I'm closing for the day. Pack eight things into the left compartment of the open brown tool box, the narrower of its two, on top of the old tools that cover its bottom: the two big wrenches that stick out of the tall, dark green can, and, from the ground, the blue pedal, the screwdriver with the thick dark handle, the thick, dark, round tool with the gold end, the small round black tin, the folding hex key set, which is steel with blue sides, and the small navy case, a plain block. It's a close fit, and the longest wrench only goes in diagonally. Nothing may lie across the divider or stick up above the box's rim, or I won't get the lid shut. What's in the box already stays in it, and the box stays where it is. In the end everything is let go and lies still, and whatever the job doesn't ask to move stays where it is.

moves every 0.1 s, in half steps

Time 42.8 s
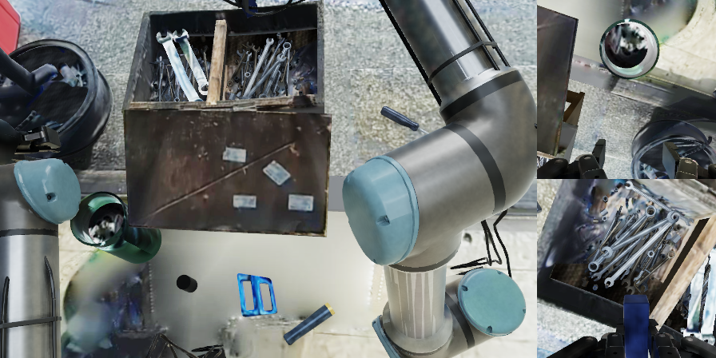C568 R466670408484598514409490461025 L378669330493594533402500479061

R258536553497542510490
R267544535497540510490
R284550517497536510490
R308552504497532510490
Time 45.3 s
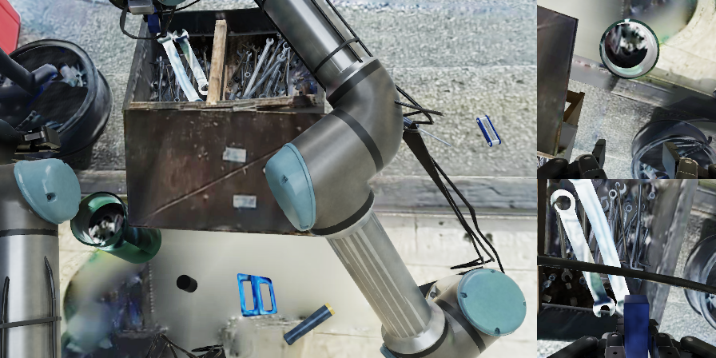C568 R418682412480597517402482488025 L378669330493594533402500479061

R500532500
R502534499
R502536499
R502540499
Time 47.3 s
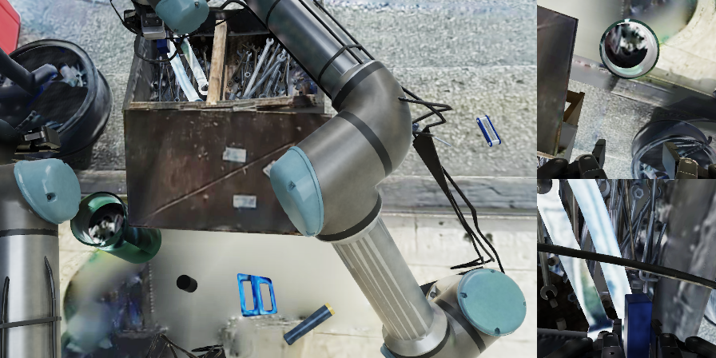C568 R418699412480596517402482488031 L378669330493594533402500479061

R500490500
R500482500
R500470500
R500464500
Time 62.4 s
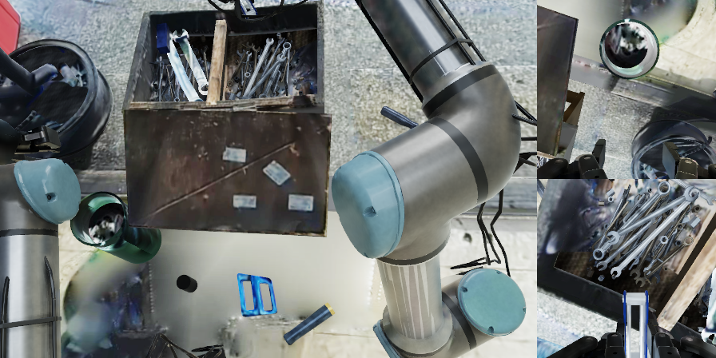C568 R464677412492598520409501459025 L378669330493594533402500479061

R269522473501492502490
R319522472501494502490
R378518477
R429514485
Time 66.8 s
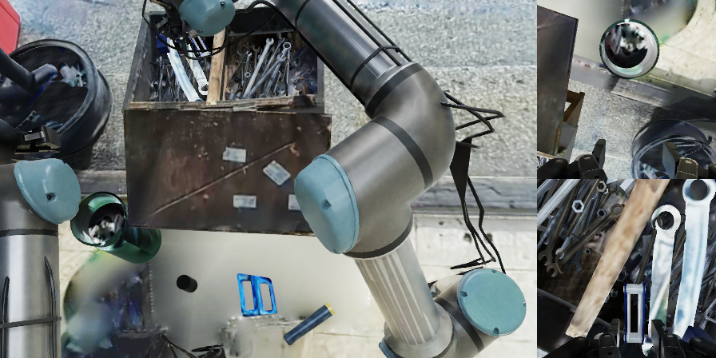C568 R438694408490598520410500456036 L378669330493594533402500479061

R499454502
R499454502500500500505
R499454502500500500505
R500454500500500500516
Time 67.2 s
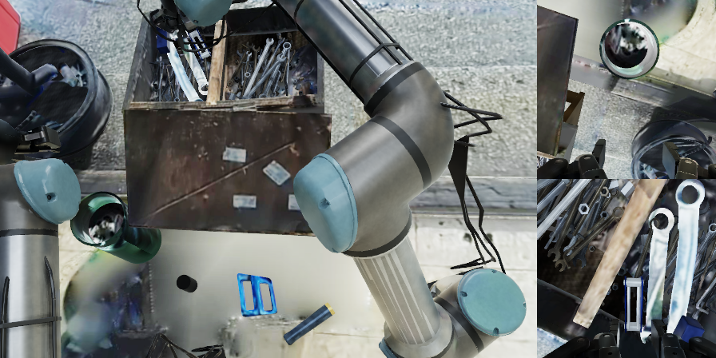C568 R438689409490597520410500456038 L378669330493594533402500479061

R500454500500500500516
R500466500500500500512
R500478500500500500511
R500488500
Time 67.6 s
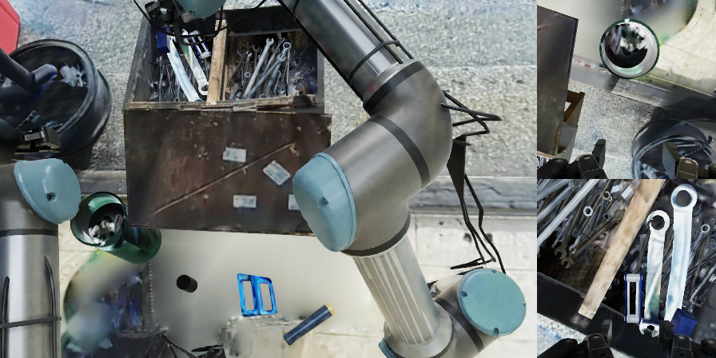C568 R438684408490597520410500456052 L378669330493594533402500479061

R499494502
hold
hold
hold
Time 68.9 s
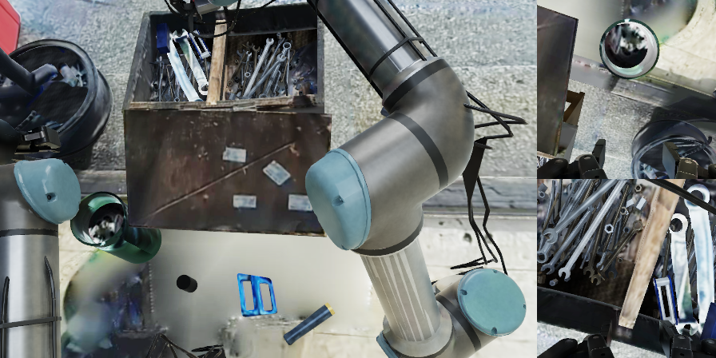C568 R454683411495598518402499480052 L378669330493594533402500479061

R735488489490606499500
R751492474490614497500
R762496459490622497500
R701498463493594496500
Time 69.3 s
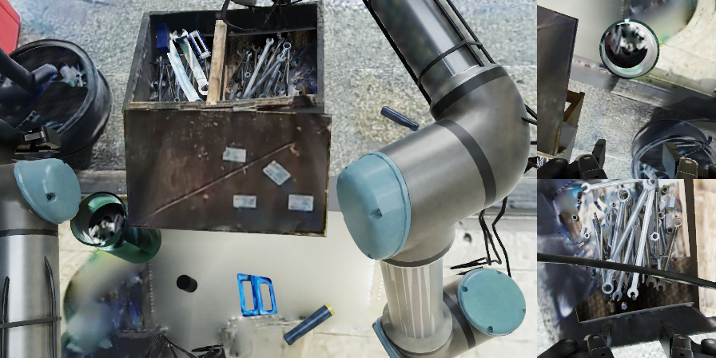C568 R483682409504599514403500526052 L378669330493594533402500479061

R700502450493596496500
R697506437493598494500
R707510423495604495500
R708514411496608493500
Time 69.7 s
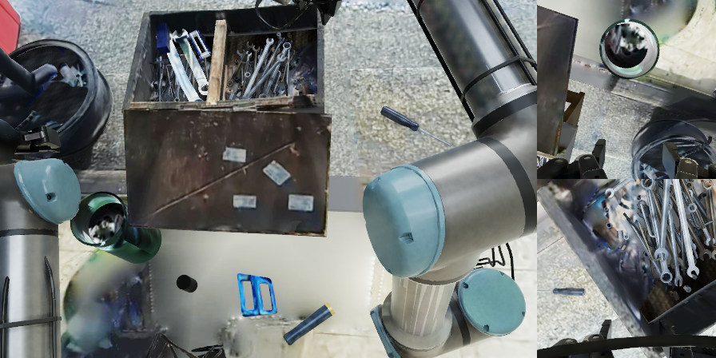C568 R507683402510599508422503562052 L378669330493594533402500479061

R698518404496606493500
R675520404498598491500
R649520409498586491500
R618516422500570494500
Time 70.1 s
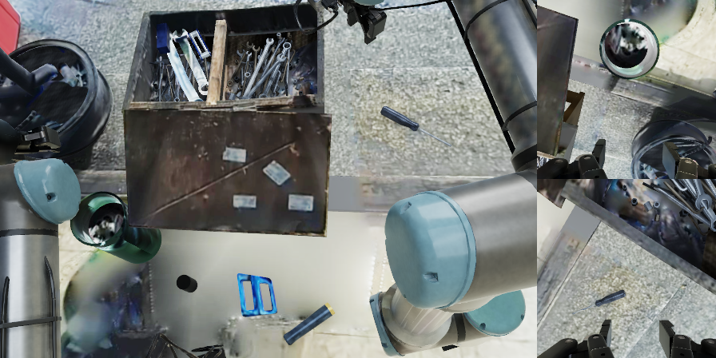C568 R529685392516599501454506589052 L378669330493594533402500479061

R585512440499552496500
R554508461499534496500
R531504475501520498500
R516502486501510498500
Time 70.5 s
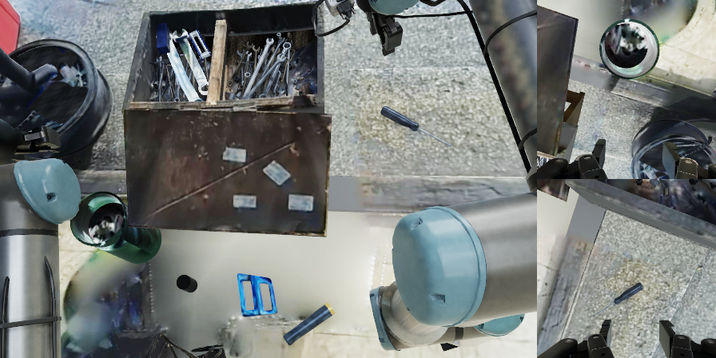C568 R537686386517598498470507595052 L378669330493594533402500479061

R508500492
R503500495
hold
R502508501500504500500
R508534510500514500500
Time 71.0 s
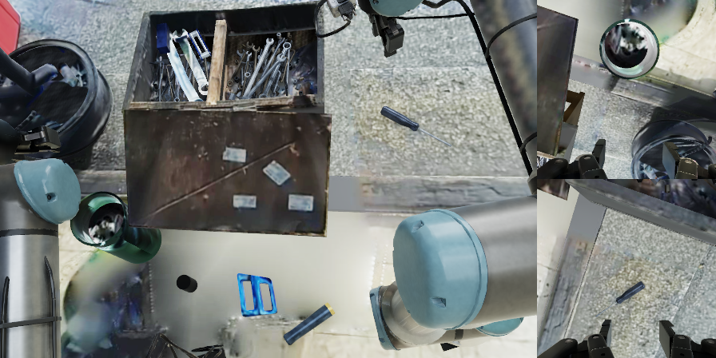C568 R538687386518598498472507596052 L378669330493594533402500479061

R515574521501528498500
R525622531501546496500
R536668537503562495500
R545706535504578493500
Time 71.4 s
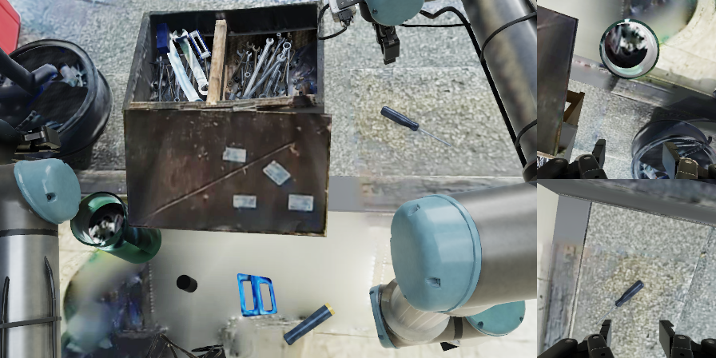C568 R540699389518598495488507599052 L378669330493594533402500479061

R553732527505588491500
R557746511505594489500
R559748495506594487500
R557736480504592486500
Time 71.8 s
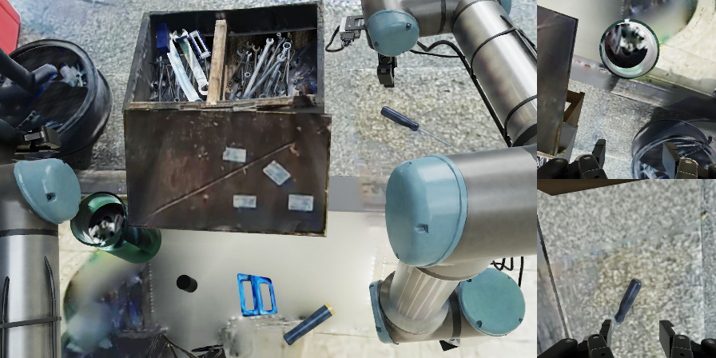C568 R547728391520598490526504596052 L378669330493594533402500479061

R554710469504582486500
R545676464503570488500
R533630470503552490500
R523584477502534494500
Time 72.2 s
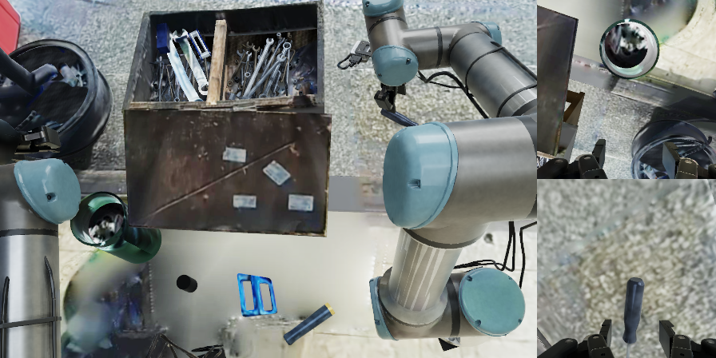C568 R552750388521597486554501584052 L378669330493594533402500479061

R512550487501520496500
R506526491501510498500
R503514497
R502508499
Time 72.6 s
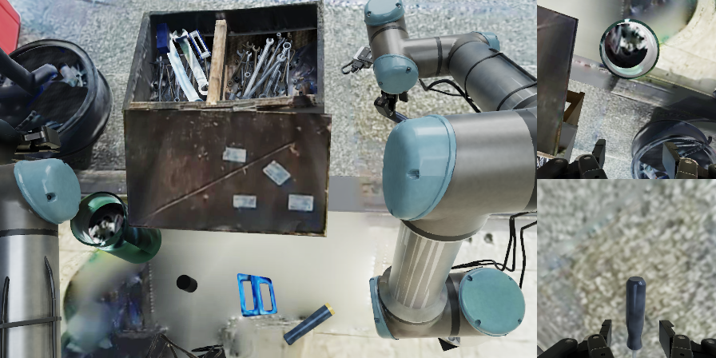C568 R553754387521597485559500581052 L378669330493594533402500479061

R501504498
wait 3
R504512499
R506522500
R509530498
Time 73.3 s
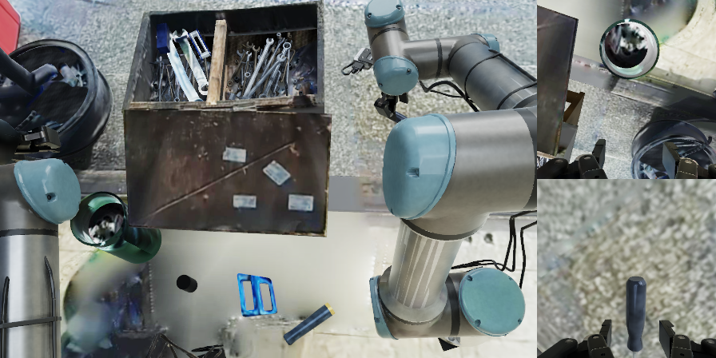C568 R554755386521597485559500580052 L378669330493594533402500479061

R511538497
R511540497
R511540497
R509534496
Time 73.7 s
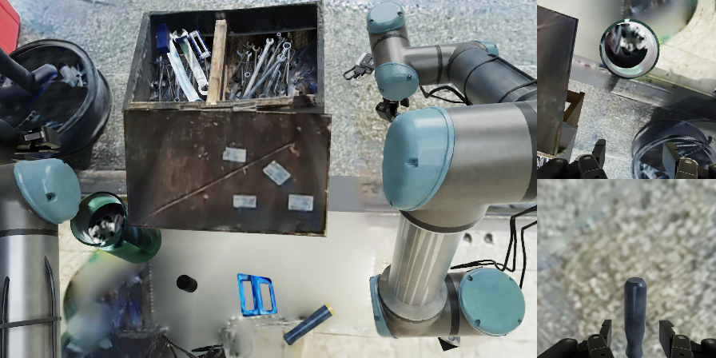C568 R555760386521597485559500580052 L378669330493594533402500479061

R507532496
R507530496
R505524495
R505522497
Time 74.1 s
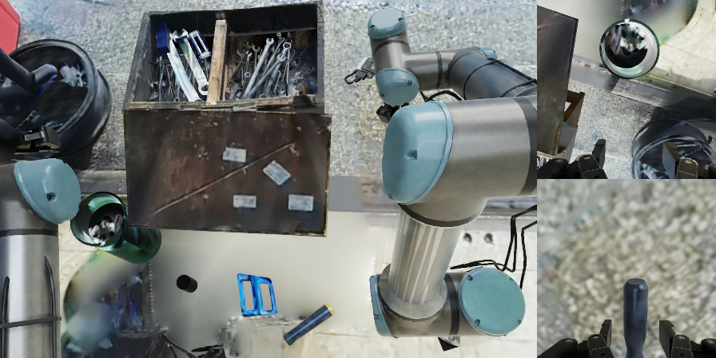C568 R556763385521597485559500580052 L378669330493594533402500479061

R505522497
R505518497498500499460
R503514497498500499460
R502510499498500499460
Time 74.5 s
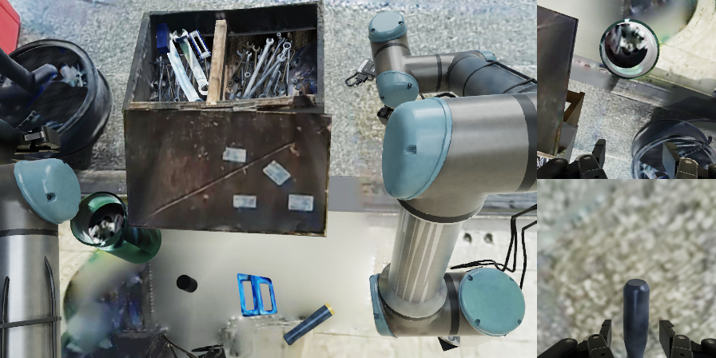C568 R556765385521596484560500580046 L378669330493594533402500479061

R502506499
R500504500500500500461
R500502500500500500475
R500502500500500500475
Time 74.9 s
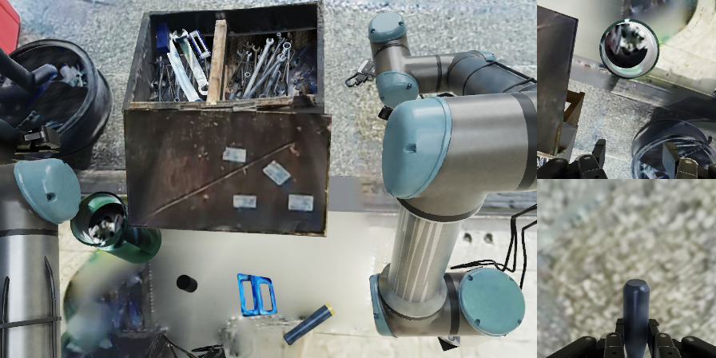C568 R556765385521596484560500580026 L378669330493594533402500479061

R500502500500500500475
R500496500
R500488500
R500480500
R500472500
R499466502
R499464502
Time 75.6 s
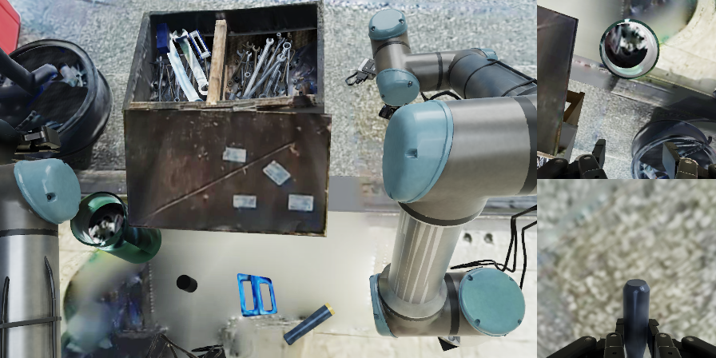C568 R556763385521596484560500580026 L378669330493594533402500479061

R499472502
R499480502
R499486502
R499492502
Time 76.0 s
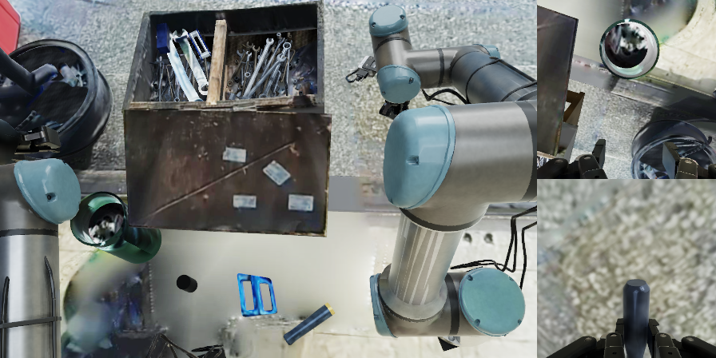C568 R556760385521596484560500580026 L378669330493594533402500479061

R499494502
hold
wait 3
R497492503502498501490
R491472510501488502490
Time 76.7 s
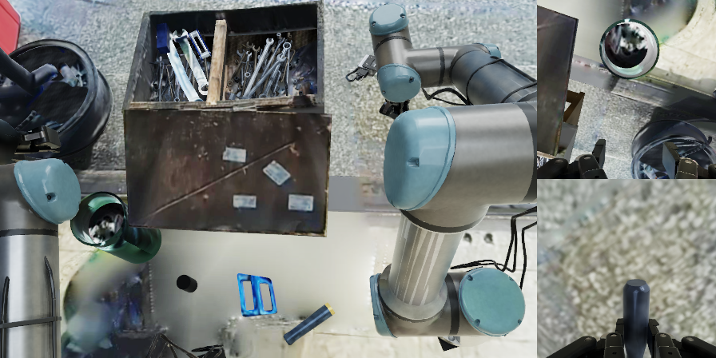C568 R556759385521596484559500580026 L378669330493594533402500479061

R478442519505476505490
R464404527508458510490
R447364534509442513490
R433328534513426514490
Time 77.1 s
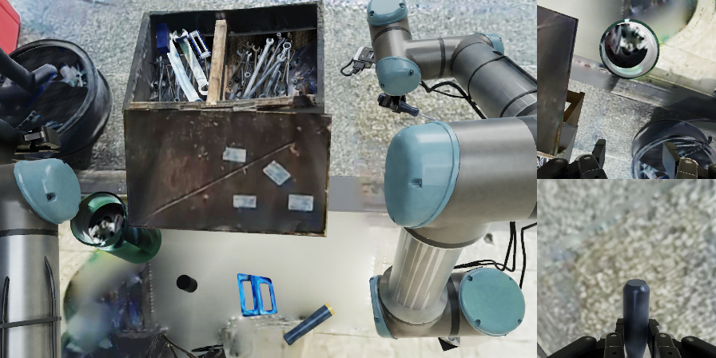C568 R554752387520597489550500587026 L378669330493594533402500479061

R422298527515414514490
R415274516517406513490
R413260501520400512490
R412254487520400510490
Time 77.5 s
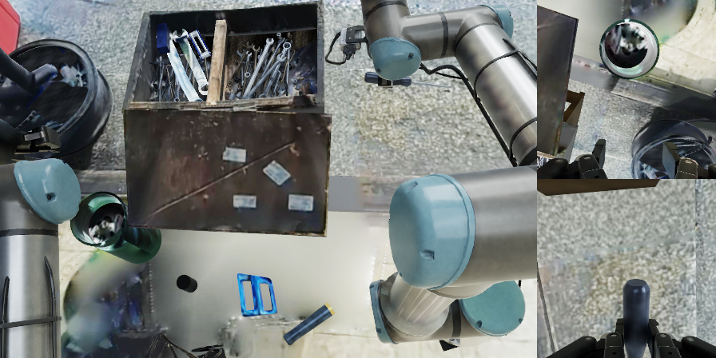C568 R543723391516599504511495599026 L378669330493594533402500479061

R417260471521402506490
R424274459520408503490
R432300453520418501490
R447334452516432500490
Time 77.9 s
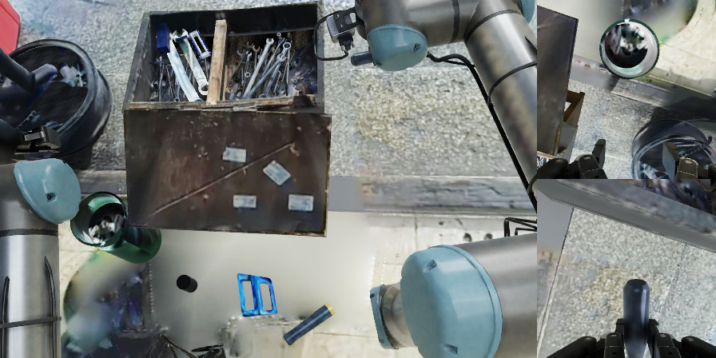C568 R534696387510598517473486595026 L378669330493594533402500479061

R461378460513448499490
R474422472508466500490
R484456483504480499490
R490478491502490501490
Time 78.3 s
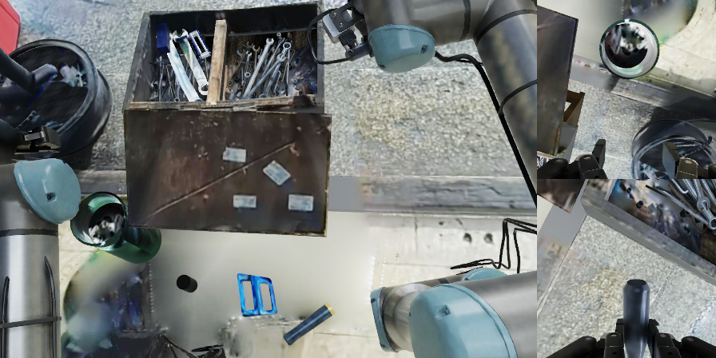C568 R530684383506597522457482589026 L378669330493594533402500479061

R495490497
R496496499
hold
R477496508500492500490
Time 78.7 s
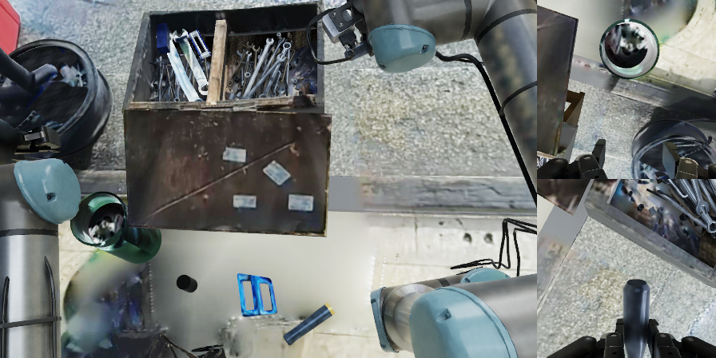C568 R530683383506597523456482588026 L378669330493594533402500479061

R421486533502470501490
R331474560504440499490
R223468581508408500490
R254474568506420500490
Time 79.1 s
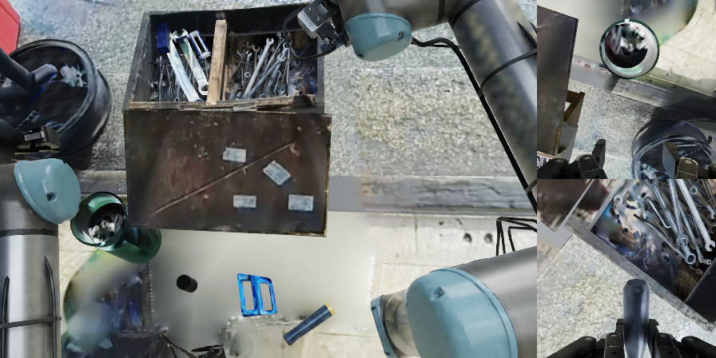C568 R513680389501597525439481577026 L378669330493594533402500479061

R174478557508398500490
R248488536506424500490
R171496513510404501490
R245502502508426500490
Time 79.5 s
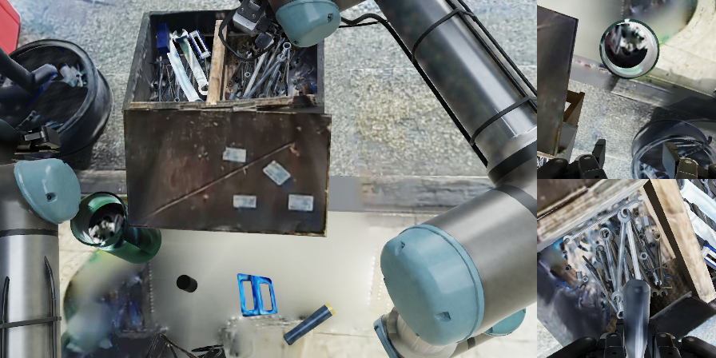C568 R479678395491596527415478549026 L378669330493594533402500479061

R176512471510408501490
R251512470508430502490
R206522440510418503490
R280520449508440502490
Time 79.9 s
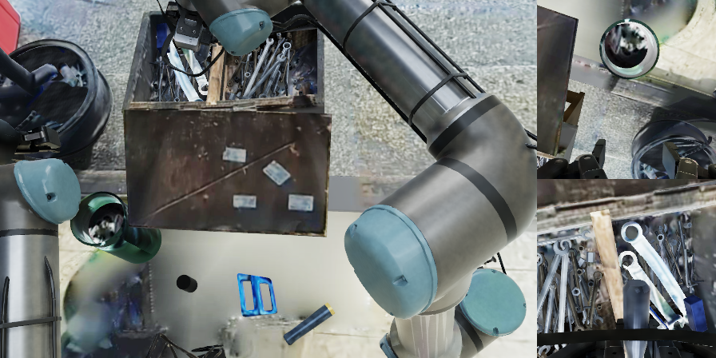C568 R445678391482595526404477518026 L378669330493594533402500479061

R266526429508436502490
R305524433506446502490
R355520447504460501490
R404516464502474501490
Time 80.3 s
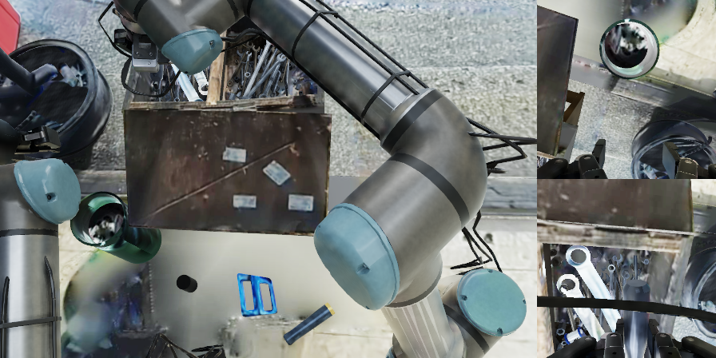C568 R422681384475594524403476495026 L378669330493594533402500479061

R447512480502486501490
R474508489500492500490
R487506494
R492506498
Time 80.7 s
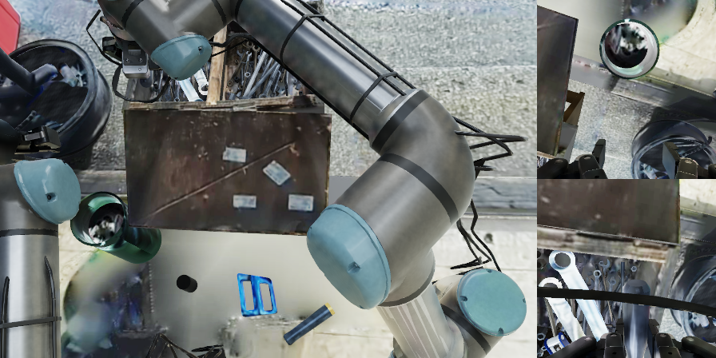C568 R417681382474594523404475490026 L378669330493594533402500479061

R496504499
R498506499
R498506499
R498506499
R498506499
R498506499
R498506499
R498504499
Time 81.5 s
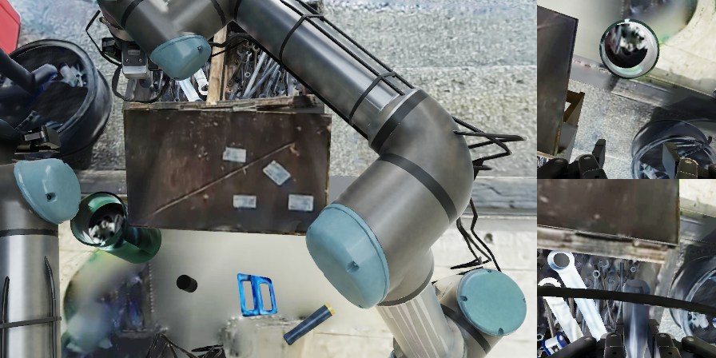C568 R417682382474594523404476490026 L378669330493594533402500479061

hold
hold
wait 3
R500508500
R501518498
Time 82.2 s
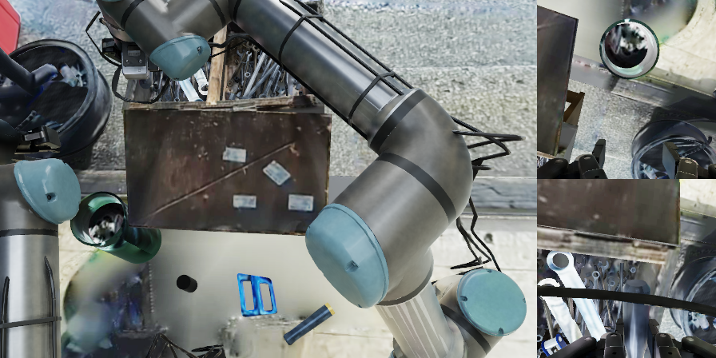C568 R417682382474594523404476490026 L378669330493594533402500479061

R501530498
R501538496
R501540496
R501540496
